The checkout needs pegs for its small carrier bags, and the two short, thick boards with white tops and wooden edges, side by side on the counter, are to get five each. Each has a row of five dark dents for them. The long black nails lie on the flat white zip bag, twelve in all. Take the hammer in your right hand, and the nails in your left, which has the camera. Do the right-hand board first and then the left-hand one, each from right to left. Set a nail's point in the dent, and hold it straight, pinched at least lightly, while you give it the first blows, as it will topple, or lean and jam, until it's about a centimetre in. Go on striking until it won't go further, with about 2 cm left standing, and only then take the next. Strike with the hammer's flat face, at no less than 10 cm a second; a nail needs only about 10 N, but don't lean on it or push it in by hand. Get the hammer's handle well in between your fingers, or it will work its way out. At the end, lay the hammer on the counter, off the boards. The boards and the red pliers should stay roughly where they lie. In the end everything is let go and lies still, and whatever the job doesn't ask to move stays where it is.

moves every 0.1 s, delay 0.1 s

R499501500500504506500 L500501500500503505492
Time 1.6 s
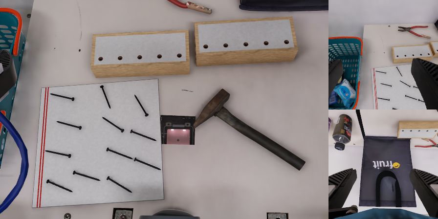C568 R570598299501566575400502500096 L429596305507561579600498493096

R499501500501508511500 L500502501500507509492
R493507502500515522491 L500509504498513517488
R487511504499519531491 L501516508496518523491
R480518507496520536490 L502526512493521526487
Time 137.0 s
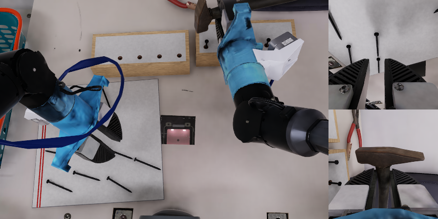C568 R513640354485523596504403523020 L463664296533594489536498593019

hold
hold
hold
hold
L501495500503500499500
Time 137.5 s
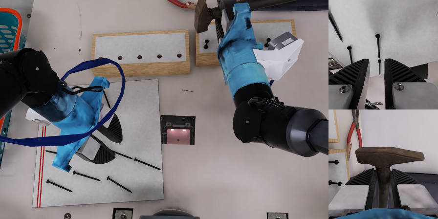C568 R513640354485523596504403523020 L463665295532594487536501593019

L501489500506500499500
L501496500503500499500
L500505499498500500500
L500507498497500501500
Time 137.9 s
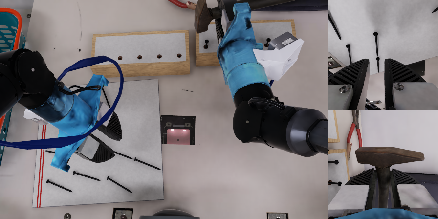C568 R513640354485523596504403523020 L463664296533594489536498593019

L500505498
hold
hold
hold
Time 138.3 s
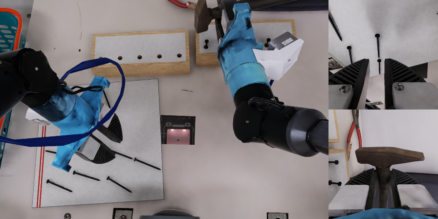C568 R513640354485523596504403523020 L463665295533594487536500593019

L500496500503500499500
L500490500505500499500
L500497500502500500500
L500505499498500501500
L500506499
L500504500
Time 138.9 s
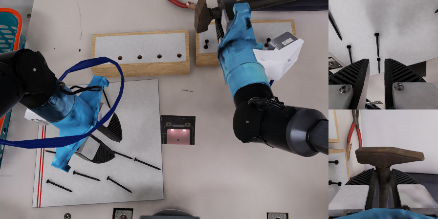C568 R513640354485523596504403523020 L463664296533594489536499593019

hold
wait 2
L500495501503500499500
L500489501506500498500
L500496501503500499500
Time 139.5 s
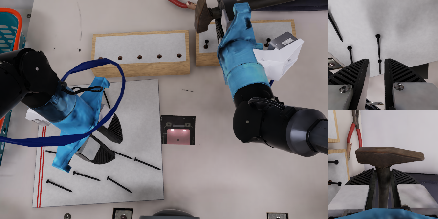C568 R513640354485523596504403523020 L463665295533594487536500593019

L500504499498500501500
L500506499
L500505499
hold
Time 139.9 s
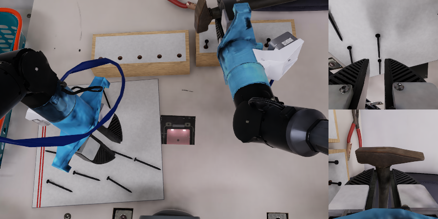C568 R513640354485523596504403523020 L463665295532594487536500593019

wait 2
L500495501503500499500
L501489501506500498500
L500495501503500499500
L500504500499499500500
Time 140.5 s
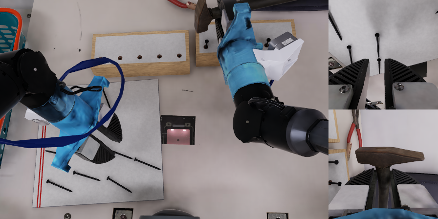C568 R513640354485523596504403523020 L463664296533594489536499593019

L500506499
L500505499
L500502499
hold
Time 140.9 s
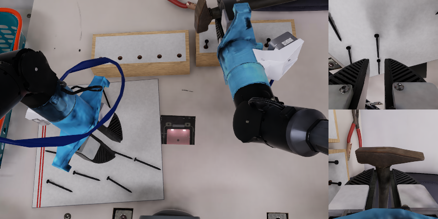C568 R513640354485523596504403523020 L463665296533594488536499593019

L500502498
L500502498
L500501499
hold
hold
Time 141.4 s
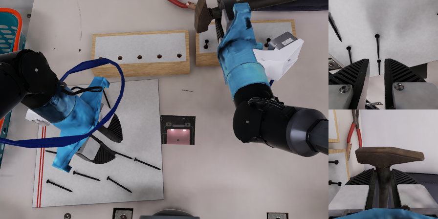C568 R513640354485523596504403523020 L463665296533594488536500593019

hold
L500495499502501500500
L500490500505501499500
L500496500502500500500
L500504499498500501500
L500505499
L500503500
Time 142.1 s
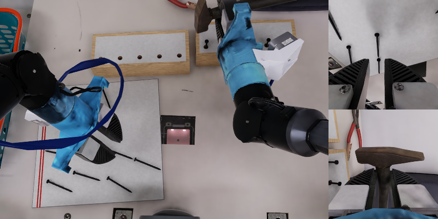C568 R513640354485523596504403523020 L463665295533594488536499593019

hold
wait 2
L500494501503500499500
L500489501506500499500
L500495501503500500500
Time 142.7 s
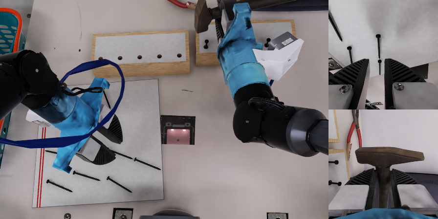C568 R513640354485523596504403523020 L463665295533594488536499593019

L500504500498500501500
L500505499
L500504500
hold
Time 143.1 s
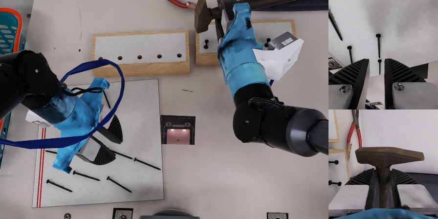C568 R513640354485523596504403523020 L463665295533594487535500594019

hold
hold
hold
hold
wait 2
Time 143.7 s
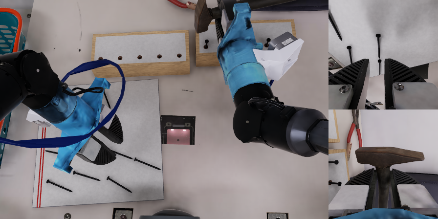C568 R513640354485523596504403523020 L463665295533594487535500593019

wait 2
L500494500503500499500
L500489500506500498500
L500495500503500499500
L499505499498500500500
L499507498496500501500
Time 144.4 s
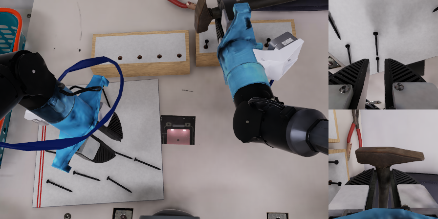C568 R513640354485523596504403523020 L463664296533594490536497593019

L499505498
hold
hold
hold
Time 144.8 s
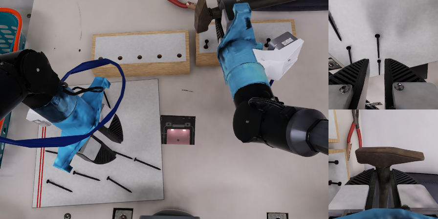C568 R513640354485523596504403523020 L463665295532594487536500593019

L500495500503500499500
L500489500506500498500
L500496499502500499500
L500505498498500500500
L500507498497500501500
L499505498
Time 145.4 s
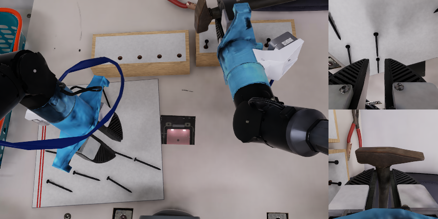C568 R513640354485523596504403523020 L463664296533594489536499593019

L500502499
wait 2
L500496499502500499500
L500490500505501498500
L500496499502501499500
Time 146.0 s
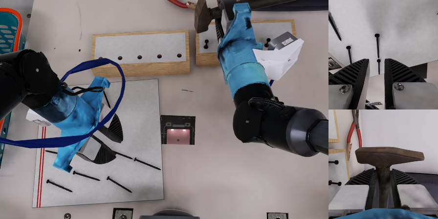C568 R513640354485523596504403523020 L463665296533594488536499593019

L500504498498500500500
L500506498497500501500
L499505498
L500502499
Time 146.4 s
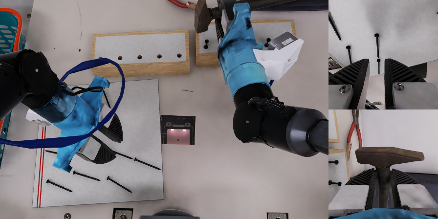C568 R513640354485523596504403523020 L463665295533594488536500593019

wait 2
L500495499503501499500
L500490500506501498500
L500496499502501499500
L500504499498500500500
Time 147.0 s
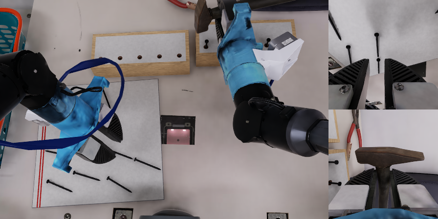C568 R513640354485523596504403523020 L463664296533594490536498593019

L500506498497500500500
L500504499
hold
hold
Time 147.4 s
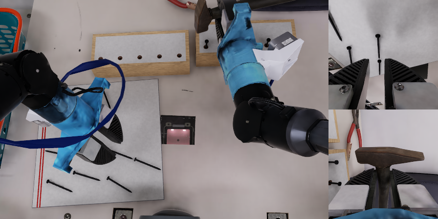C568 R513640354485523596504403523020 L463665295532594487536500593019

hold
hold
L501495500503500499500
L501489500505500498500
L501495500502499499500
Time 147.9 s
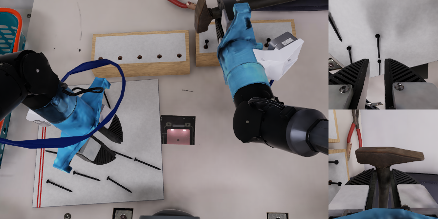C568 R513640354485523596504403523020 L463665295533594488536499593019

L500504499498499500500
L500506498497500501500
L500504498
hold
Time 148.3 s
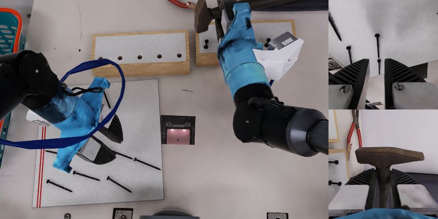C568 R513640354485523596504403523020 L463665295533594488536499593019

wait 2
L500495500502499499500
L500489500505500498500
L500496500502500499500
L500504499498500500500
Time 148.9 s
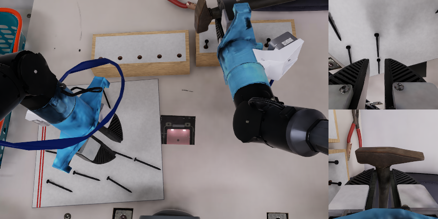C568 R513640354485523596504403523020 L463664296533594490536498593019

L500506498497500501500
L500504498
hold
hold
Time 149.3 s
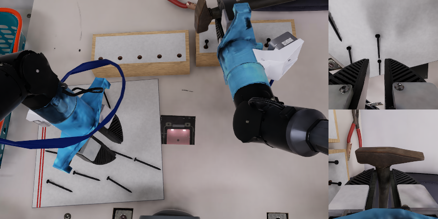C568 R513640354485523596504403523020 L463665295532594488536500593019

hold
L500495500502500499500
L500489500505500498500
L500496500502500499500
L500504499498499500500
L500506498497499501500
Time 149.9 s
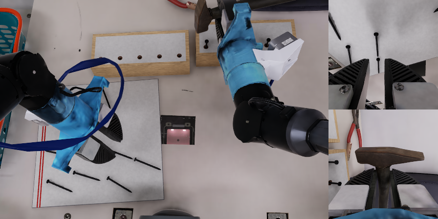C568 R513640354485523596504403523020 L463664296533594490536498593019

L500504499
hold
hold
hold
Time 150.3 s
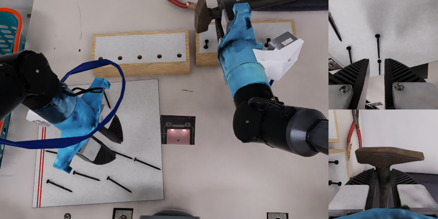C568 R513640354485523596504403523020 L463665295533594488536500593019

L500495500502500499500
L500490500505500498500
L500496500502500499500
L500504499498500500500
L500505499
L501503499
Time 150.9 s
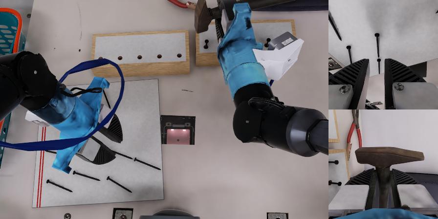C568 R513640354485523596504403523020 L463665295533594488536499593019

hold
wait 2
L500494501503500499500
L501489501505500498500
L501495501502500499500
